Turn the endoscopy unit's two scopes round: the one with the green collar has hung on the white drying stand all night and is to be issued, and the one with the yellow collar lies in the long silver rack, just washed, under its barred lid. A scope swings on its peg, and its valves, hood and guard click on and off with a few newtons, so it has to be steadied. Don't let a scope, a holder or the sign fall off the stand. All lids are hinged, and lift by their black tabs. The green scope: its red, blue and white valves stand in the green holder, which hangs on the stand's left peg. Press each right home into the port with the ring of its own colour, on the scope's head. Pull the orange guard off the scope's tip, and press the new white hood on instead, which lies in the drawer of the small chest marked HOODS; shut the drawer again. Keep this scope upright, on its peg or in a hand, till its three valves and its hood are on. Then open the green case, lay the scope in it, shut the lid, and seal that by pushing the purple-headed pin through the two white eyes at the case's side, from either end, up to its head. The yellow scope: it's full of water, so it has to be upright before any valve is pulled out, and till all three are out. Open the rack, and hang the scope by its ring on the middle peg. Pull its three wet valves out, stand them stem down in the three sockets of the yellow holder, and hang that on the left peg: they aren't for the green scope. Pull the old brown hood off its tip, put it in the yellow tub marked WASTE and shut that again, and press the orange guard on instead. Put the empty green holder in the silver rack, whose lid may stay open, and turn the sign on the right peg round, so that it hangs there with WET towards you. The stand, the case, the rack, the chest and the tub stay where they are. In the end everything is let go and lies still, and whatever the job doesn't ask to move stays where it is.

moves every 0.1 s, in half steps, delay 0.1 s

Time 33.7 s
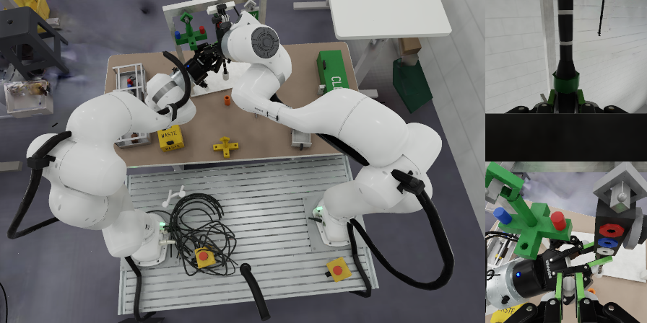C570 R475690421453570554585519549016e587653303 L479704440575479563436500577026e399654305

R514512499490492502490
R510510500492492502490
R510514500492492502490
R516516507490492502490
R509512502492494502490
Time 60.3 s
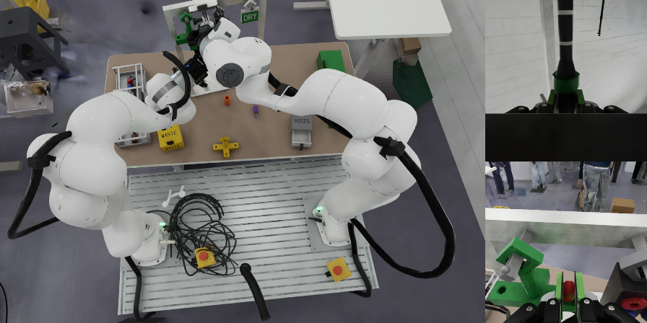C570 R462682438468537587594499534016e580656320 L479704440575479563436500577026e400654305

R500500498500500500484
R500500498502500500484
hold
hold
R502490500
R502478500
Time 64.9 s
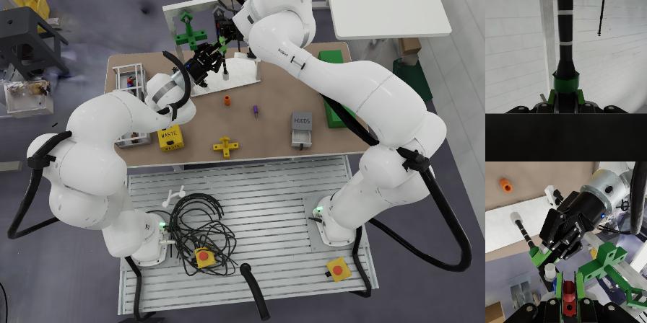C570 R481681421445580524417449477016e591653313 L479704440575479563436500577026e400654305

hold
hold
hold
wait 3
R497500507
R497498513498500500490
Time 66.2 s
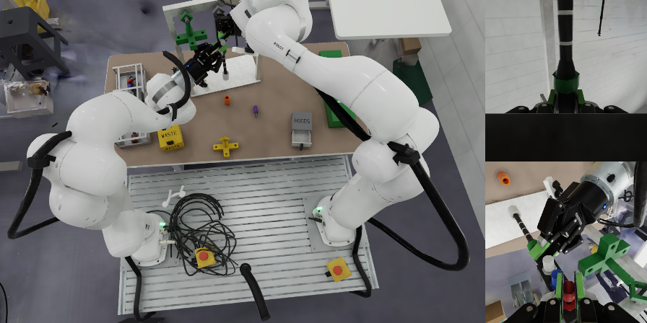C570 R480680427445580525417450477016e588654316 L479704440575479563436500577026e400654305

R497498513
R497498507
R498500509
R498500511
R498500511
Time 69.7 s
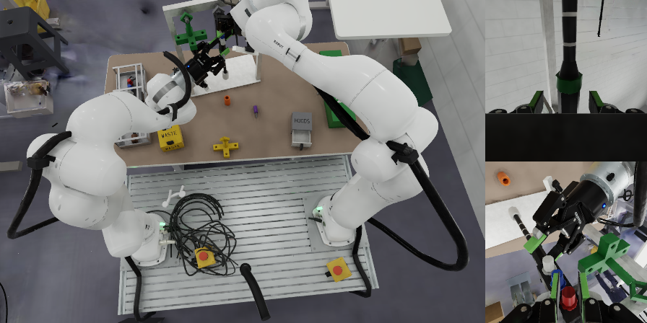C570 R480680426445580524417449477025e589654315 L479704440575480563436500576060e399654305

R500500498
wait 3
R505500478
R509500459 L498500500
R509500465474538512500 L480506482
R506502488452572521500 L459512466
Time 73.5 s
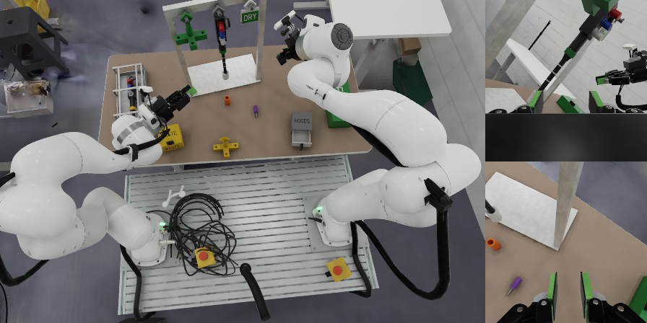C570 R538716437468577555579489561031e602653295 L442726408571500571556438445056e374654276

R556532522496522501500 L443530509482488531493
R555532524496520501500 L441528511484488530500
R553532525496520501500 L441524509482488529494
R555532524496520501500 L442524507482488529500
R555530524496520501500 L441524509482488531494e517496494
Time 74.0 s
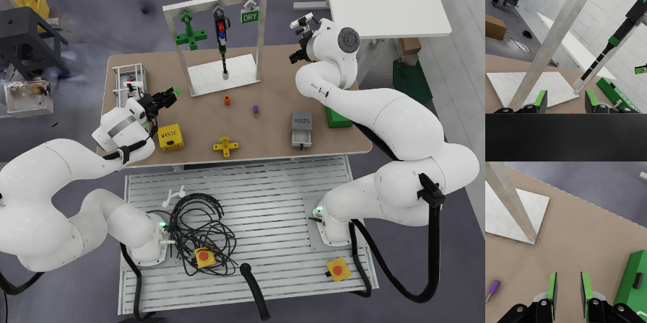C570 R553725444478579557589493544031e600653298 L426734411557531576578450462047e373655269

R555530524497520503500 L441526509482488529500
R555530524496520501500 L441530509482488529494
R555532524494520501500 L441530511482488529500
R553530525494520501500 L443528511482488529495
R553528527496518501500 L443528511482488529500
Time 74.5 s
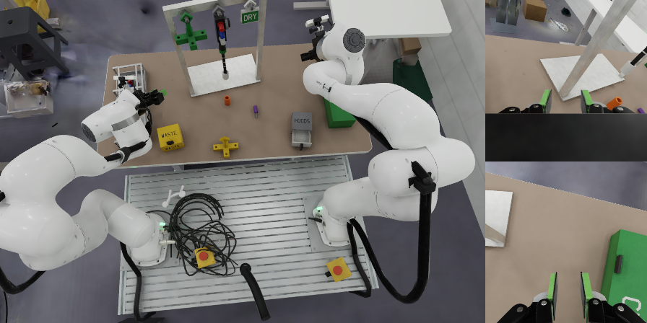C570 R568733450487582556596496527031e598653303 L408740413536556575593469478040e378654271

R555530526496520501500 L443528511480486527495
R555530524494520501500 L445530508480486527500
R553532525496518501500 L444534505475482526500e610488498
R552532523496518501500 L444538505473476525500e630490505
R530520514498510500500 L467530501479484515500e588496509
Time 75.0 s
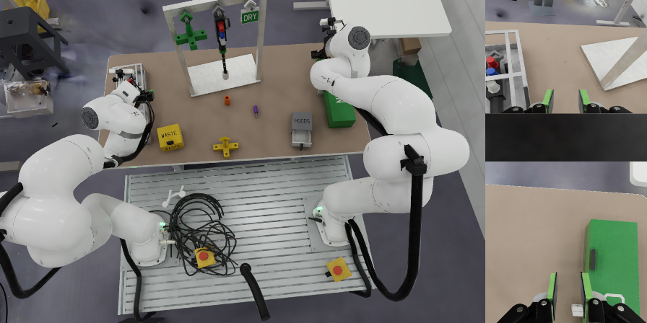C570 R581741455496584555599498511031e597653310 L395745415513572568599487495036e390653273

R523518511498506500500 L471528500480484513500e575500514
R523522509498506502500 L474524502482482510500
R531532509498508500500 L476520503484484510500
R520528508 L482516504487488507500
R511522502 L486514501489490505500
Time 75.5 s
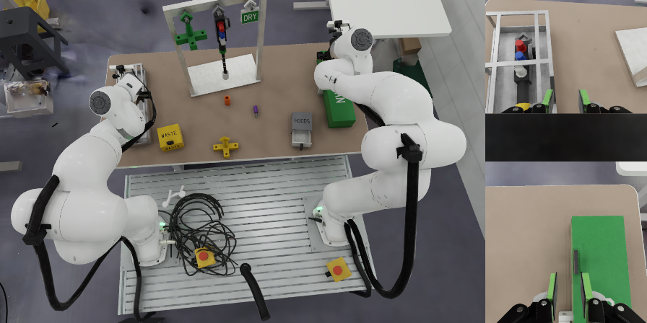C570 R586747457498584554600499506031e597653315 L389749416499580560600495509036e404653276

R510518500 L490514502491490504500
R511516502 L492510502493492504500
R509514502 L492510500493494504500
R509512502 L492510500492494502500
R508514500 L492510500494494501500
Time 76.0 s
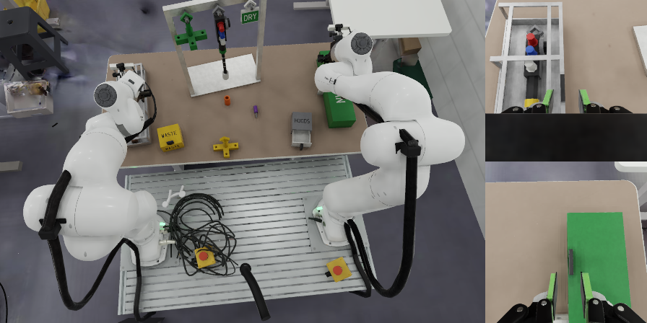C570 R589751458498584554600499506031e597654317 L387751416492584554599499516036e409653278

R508514500 L494510499494494501500
R504508501 L496508499
L500504500
L502504500
L502506498
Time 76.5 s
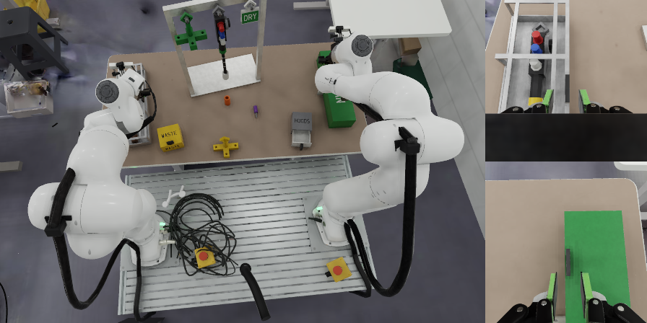C570 R589752458498584554600499506031e597654318 L386752417490585552598501518036e411654279

L502506498
L500504500
hold
hold
hold
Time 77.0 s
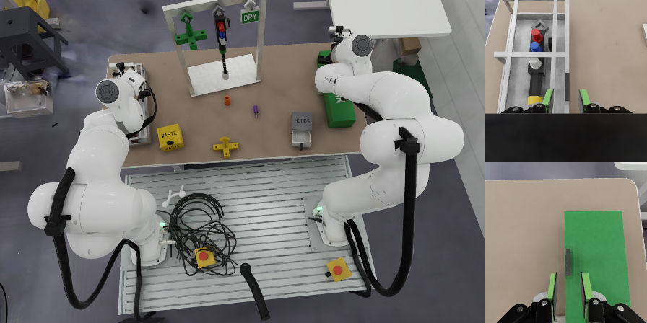C570 R589752458498584554600499506031e597654320 L386752416490585552598500518036e410653281

hold
R500520510 L498516511
R499540521 L498532519
R499550531 L496540526
R499546531 L495534524
R501530522 L498524517
R500524518 L499520515
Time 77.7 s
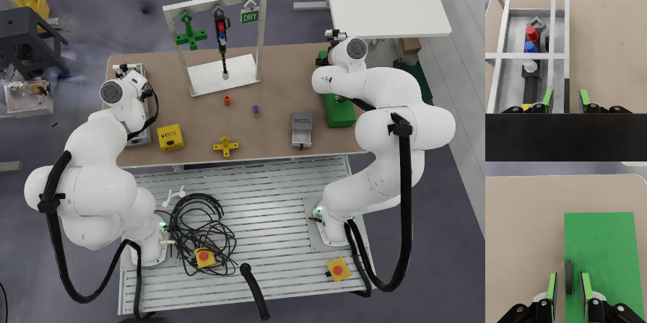C570 R589763463498584554600499506031e596656328 L385761421490585552598500518036e406653290

R500512510500500500469 L498510509500500502464
R499504504500500500469 L498502502500502502464
R500498500500500500472 L500498498500500500468
R500498498500500500482 L500498498500500500477
R500500500500500500492 L500500498500500500487
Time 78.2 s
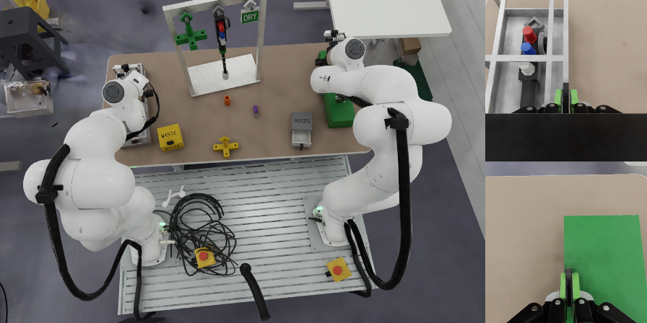C570 R589765465498584554600499506007e596657331 L385762423490585552598500518008e405653293

R500500500500500500493 L500500498500500500492
R500500500500500500493 L500500498500500500492
L500500498500500500492
R506490499499500513493 L491480496503500485492
R508486498500500516493 L491482496503500485492
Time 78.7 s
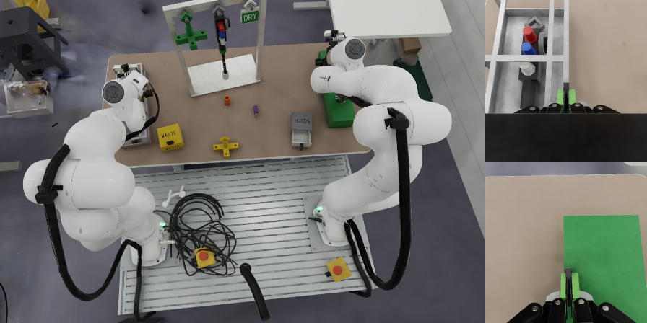C570 R589764465496584554600501505007e596657330 L385761423492585553598497519008e404652291

R512478499498498527493 L487472495505502476492
R517474502499498533493 L481466496505500468492
R521468503499498539493 L474456496505502460492
R523470503498498537493 L472460494506502462491
R523474503498498535493 L470462494508502463491
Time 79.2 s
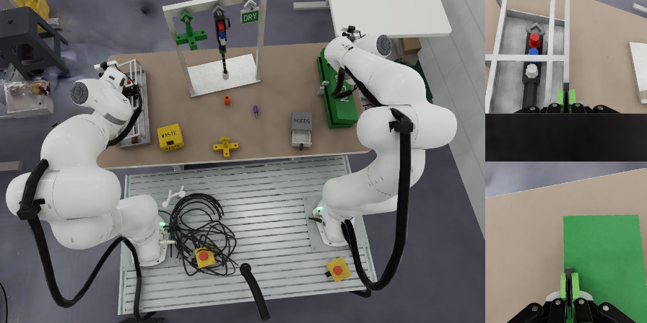C570 R594757465468580552594534505007e599657329 L378751421519580557592465518008e396651286

R527476502500500537493 L468466495508502463491
R530476504500500537493 L466468495508502463492
R530480506500500537493 L464470496506502464492
R530482507498498537493 L462472496508500463492
R532484507498498537493 L460476497508500463492
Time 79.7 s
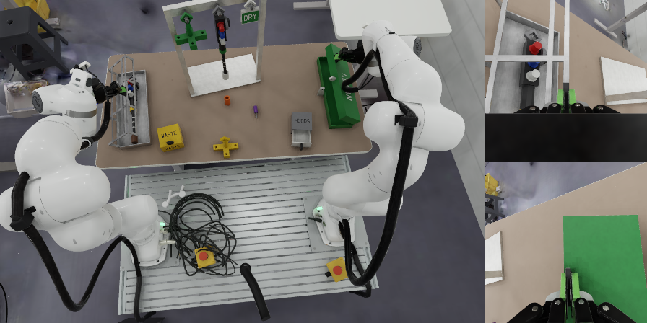C570 R601752465445566551578562504007e604658331 L370745419542567561577438515008e391651285

R532486507498500537493 L458478497508500463492
R534490507500500537493 L458482497506502464492
R534492507500500535493 L456484496506502464492
R534494507498500535493 L454486496508502463491
R536498506498500537493 L454490496508500463492
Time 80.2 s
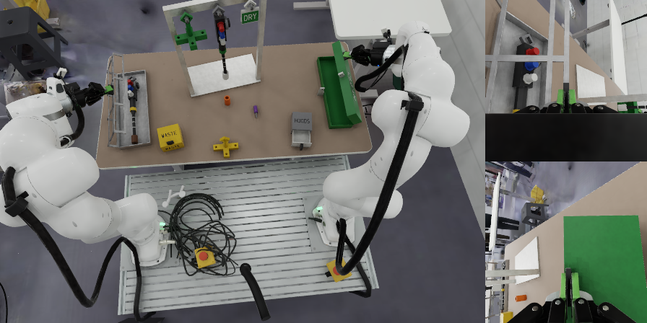C570 R610749465424542550550587503007e613663340 L357741417563543565549413510008e382653296

R537500508498500537493 L454494496508500463492
R537502508498500537493 L454496494508502463492
R536506506498500535493 L452500495508502463492
R536508506498500537493 L452502495508502463492
R536512506498500537493 L454506494508500463492
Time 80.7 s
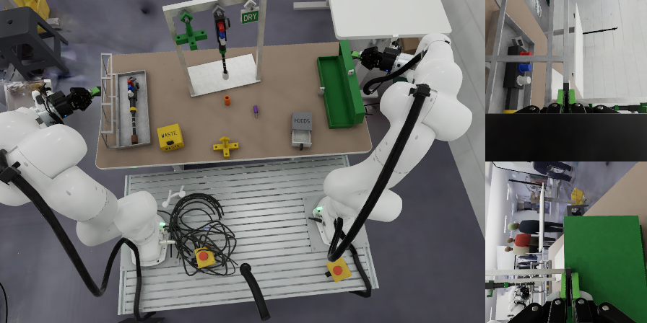C570 R619749466414514549517599501007e624673350 L345741415573515567517401504008e371659310

R534514507498500535493 L454510494508500463492
R530516506497500531493 L458512495507500466492
R526516504498500527493 L464512496504502472492
R522514505499500521493 L473510498503502479492
R513510503498500511493 L484506500501500487492
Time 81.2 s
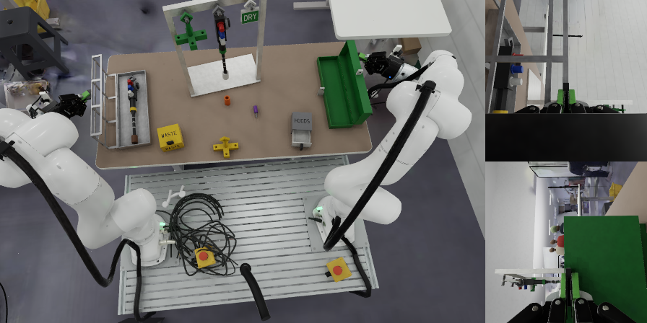C570 R626752466413492549491600501007e633683356 L337745414574493567491400499008e359667321

R509508504498500509493 L485506499502500489492
R509510504498502511493 L485506499502500489492
R511510504499500515493 L481508498503500485492
R511510504499500513493 L484508500503500487492
R509510502498500511493 L485506499502500489492
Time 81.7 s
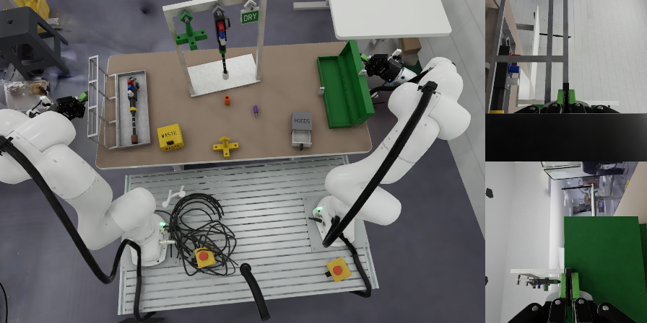C570 R628753466414484549482598500007e637687358 L334746413573485567482402497008e355671324

R509510502498500511493 L485506499502500489492
R509508502498500509493 L487506499502500489492
R505506503 L492502500501500494492
R502504502 L496500501
R502504502
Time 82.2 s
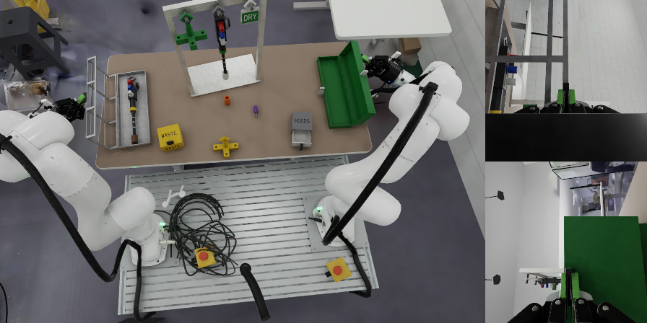C570 R629754467415480549477597500007e639690359 L333747413572480567477403496008e352674326

R502504502
R502504502
R502504502
hold
hold
hold
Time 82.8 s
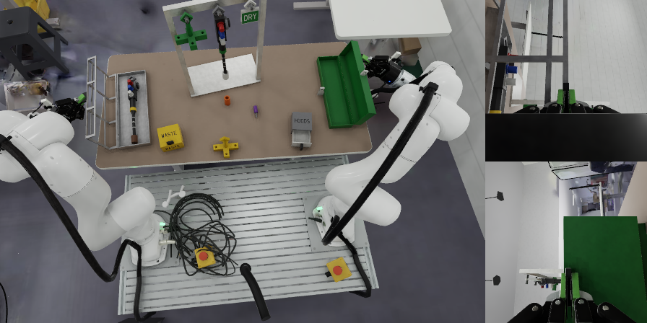C570 R629754467415480549477597499007e639690359 L332747413572480567477403496008e352674326

R500502502500500500533 L498500500500500500532
R498500500500500500533 L498500500500500500532
R498500500500500500532 L498500500500500500531
R497498497500500500522 L504502499500500500521
R499498496500500500512 L504504499500500500512
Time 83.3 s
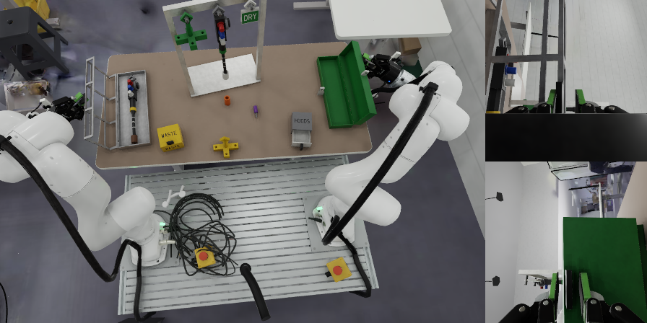C570 R629755467415480550477597499039e639691359 L332747413572480567476403496038e352674326

hold
L502504500
L502504500
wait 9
R513504495500500502500 L490508490500502498500
R526510488499500506500 L477512479501502496500
R535514484500498508500 L467514471503502493500
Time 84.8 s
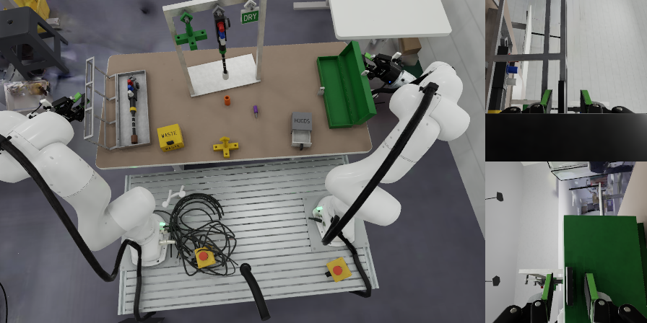C570 R632756465416479550475597499040e641692359 L330750410572479566475403497039e349676326

R535516484502498508500 L461504472504500491500
R530512487501498506500 L464504475503500493500
R530512487499500506500 L466504477503500493500
R519464492506506488500 L478466484496506509500
R506416499514510472500 L490428494487512525500
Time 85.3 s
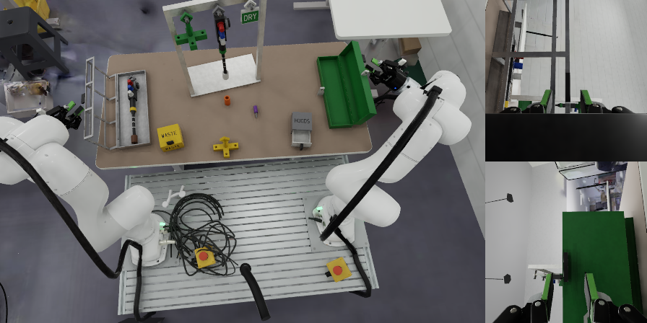C570 R640757461417475550473596502040e642692356 L323751405572477566473404497039e347678325

R475396498512510464500 L501414504483514535500
R457420493509510467500 L507436505483512533500
R445462486506508474500 L511476504487510525500
R443470484505504476500 L512482508489508523500
R444472486505502478500 L512482506490506519500
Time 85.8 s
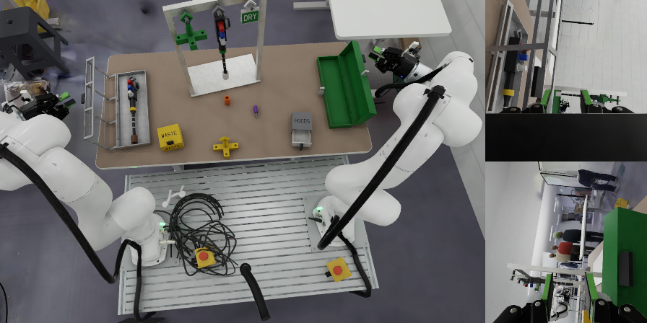C570 R629736459416495554502599513040e629672345 L326738406581509557502401512039e357667319

R444474488505502478504 L512486506490506519500
R444476486503504479500 L513488505490508521500
R439472485503504477500 L516490507490508521500
R437472486503504477500 L516490507490506521500
R439474485503504477500 L516494507488506521500
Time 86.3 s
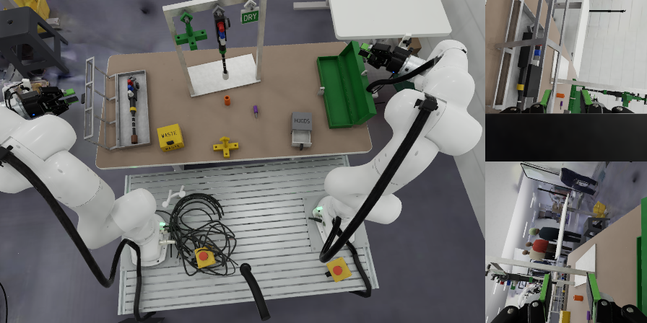C570 R612728455418511556525595517044e614660330 L331736408581532549525405520039e364662315

R443476484503504479500 L518496506488506521500
R441474485503502479500 L518496508490506521500
R442474487505502476500 L518496508490506521500
R442474489505504476500 L518496508490506521500
R442474487503504477505 L518496508490506521500
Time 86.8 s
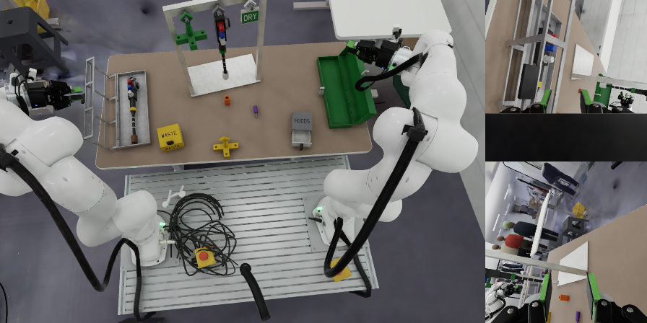C570 R597721452422524558543588521044e603654316 L336737410576551540544414526039e370659312

R439474485503504477505 L518498506488506521500
R442474487503504477500 L520496506488506521500
R442474487503504479500 L520496508490504521500
R444472486503502479500 L518498508490504521500
R442474487503502477500 L518500508490506519500
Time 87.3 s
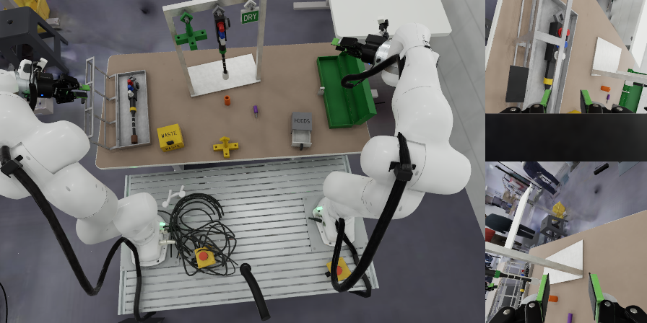C570 R580712447431538561562574524049e593653299 L342738412565570528564429530039e376656309

R442474487503504477500 L521498510488506519505
R442474487503504479500 L518498508488506521505
R444472486503504479500 L520498508491506523500
R444474486505504478506 L520498508490504521500
R440476487505506478506 L520502508488504521500
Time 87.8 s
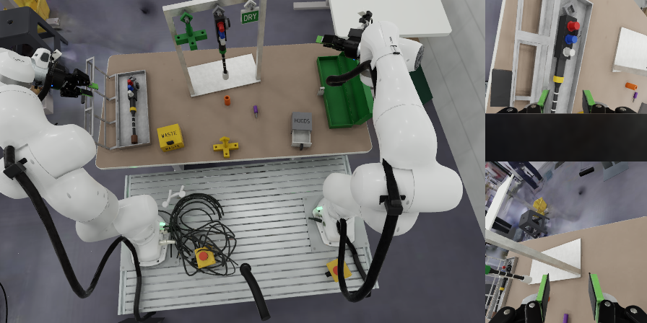C570 R564704443441548565577559526053e586655287 L348739414551584516579447530045e380655308

R442482487506506480500 L520504508490506521500
R440482487508504482500 L523502509490506521500
R439484485509504484500 L521504510488506521500
R442488487509506484500 L521504510488506521500
R439490485509506484500 L523508511490506519500
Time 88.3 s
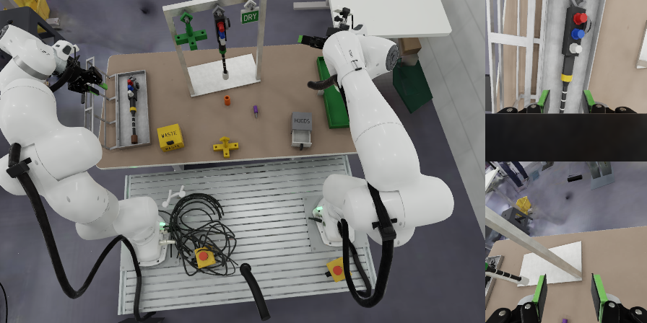C570 R547700439451551571586543527055e582658279 L355741417534594503590467527045e383655309

R437492486511506485500 L523514511488506519500
R439492485511506487500 L523514513488504521500
R437496484512506489500 L528516516488506521500
R437498484514506491500 L527520512488506519500
R435500486514506491500 L525522513488506519500
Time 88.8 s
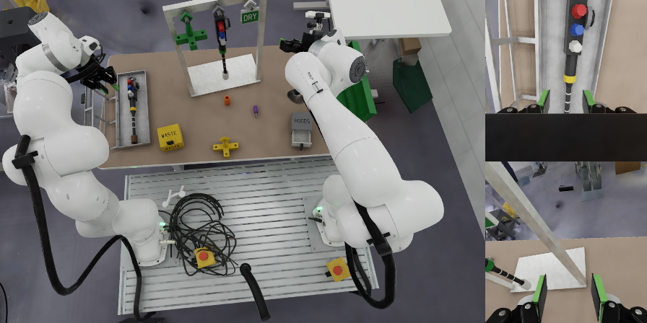C570 R530698435460547579591530528055e578660275 L363747419515598490597487521045e386656313

R435504484515506493500 L524524515491506516500
R435504486517504492500 L523528511491504514500
R433504486517504492500 L519534510491504514500
R431502487517504492500 L510528508496502509500
R434502488517506492500 L501520506
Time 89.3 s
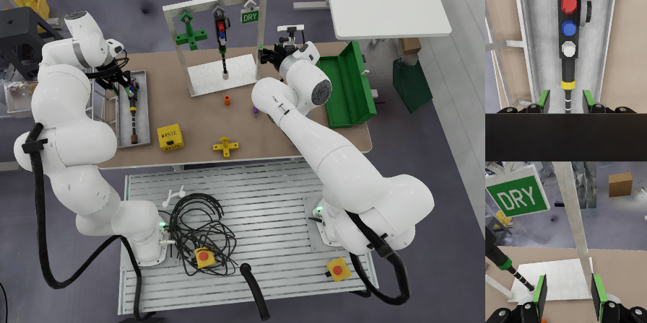C570 R513699430466538586594518529055e572663275 L369756422503599483599500515045e388658319

R431504487517506494500 L494516499
R431504487515506495500 L498516500
R431502487517504494500 L503516503
R433502486517506492500 L500516502500496500500
R431502485517506494500e411578461 L500514502
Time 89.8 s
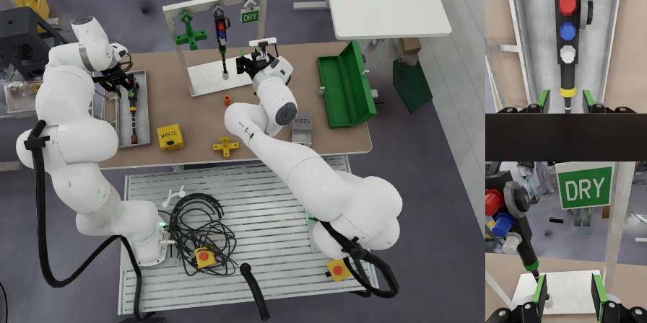C570 R497700425471527592596508528055e559671272 L368761422503599483599500516045e388659320

R436504488515504493500e408592455 L500510502
R444506488511502495500 L498508502
R458500495508502498500 L498506502
R469502509 L498504502
R480510519503502497500e480506521
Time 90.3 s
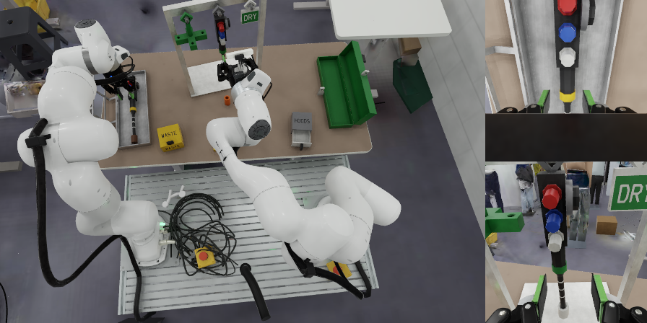C570 R485701423475519595597500525055e543688265 L368763422502599483599500516045e388659321

R483504522e491486531 L498498502
R486502518 L498500502
R484504512502500502500
R484506510
R487504513 L500500502498498500500
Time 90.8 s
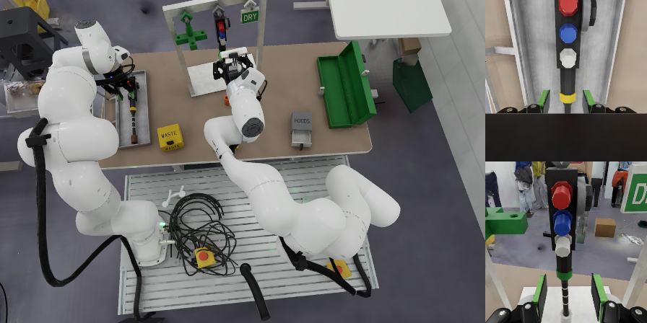C570 R482701427476517595597499525055e539689269 L368764422502599483599500516045e388660321

R487502513502500500500
R488504509 L500500500
R493504506
R497500503
R496500501
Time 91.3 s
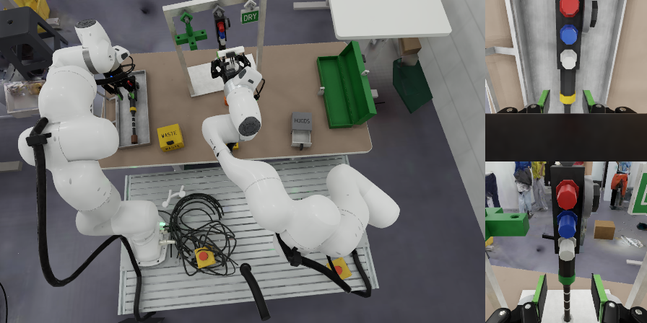C570 R480702429476517596597498525055e538690271 L368764422503598483599501517045e388660322

hold
hold
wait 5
R495504522 L500524500
R489506543 L502548502
R487506558 L501564506
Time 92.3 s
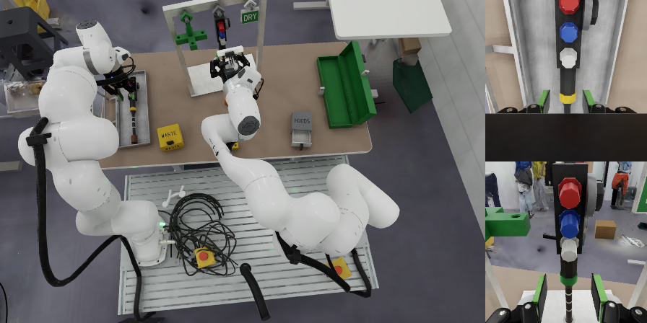C570 R479703432476517596597499525055e537689275 L368768421502598482599501517045e388660323

R486506555 L503558505
R486508536 L503542503
R490506527 L503534503
R495502513500500500460 L501518504502500500460
R497500505500500500460 L501506504502500500460
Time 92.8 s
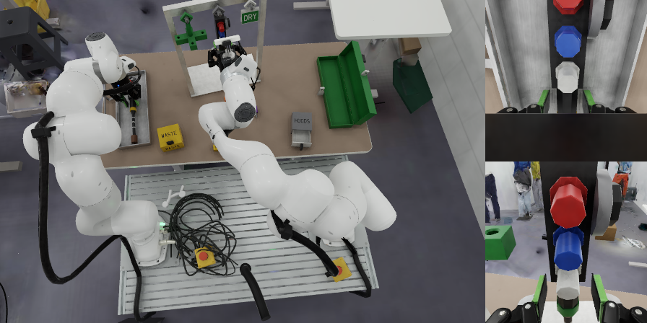C570 R477704443476516596597499525047e534686286 L369779422502598482599501517036e388662326

R500502498500500500460 L500498502502500500460
R502502498500500500460 L500500502500500500468
R502502498500500500468 L500502502500500500475
R502502500500500500475 L500502502500500500475
R502502500500500500475 L500502502500500500475
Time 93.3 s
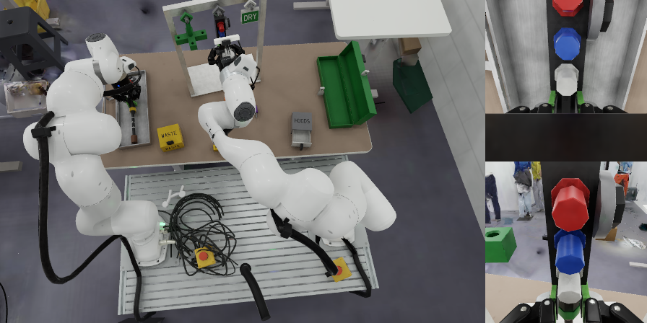C570 R477704442476516596597499525025e534686286 L369779422502598483599501517025e388662326

R502502498500500500475
R502494500 L500490502
R502486500 L500478502
R503486487 L502452500
R504488474 L503434497
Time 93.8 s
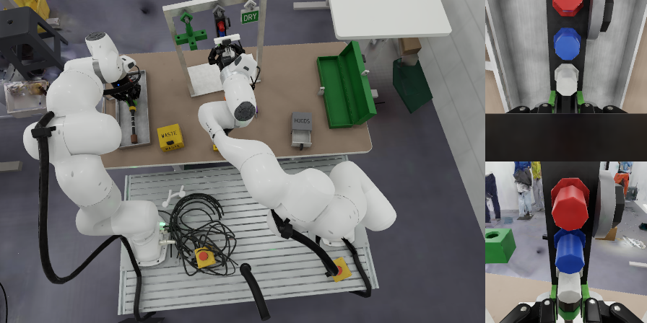C570 R477702442476517596597499525025e535686285 L369775423502599483599501517025e388662325

R505496466 L505426497
R509496469 L504432499
R510494473 L504440499
R508494472 L502446498
R506494474 L502456498
